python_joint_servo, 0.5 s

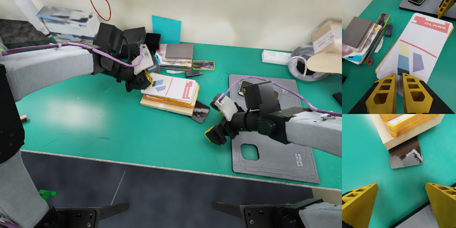R joints 16 91 37 -8 -22 -26, 293 -162 30, 31 48 -82, 75 -65 -9, 92. L joints -18 121 86 -27 34 49, 438 69 78, 20 -66 -73, -97 -26 -3, 7. Camera 71 -1 568, 43 -1 -90, -1 -100 0
right.servo_j([0.278, 1.581, 0.644, -0.145, -0.382, -0.451])
right.gripper.move(0.092)
left.servo_j([-0.316, 2.114, 1.504, -0.467, 0.596, 0.847])
left.gripper.move(0.007)

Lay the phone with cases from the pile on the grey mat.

right.servo_j([0.301, 1.605, 0.699, -0.057, -0.304, -0.387])
right.gripper.move(0.093)
left.servo_j([-0.315, 2.128, 1.488, -0.506, 0.569, 0.842])
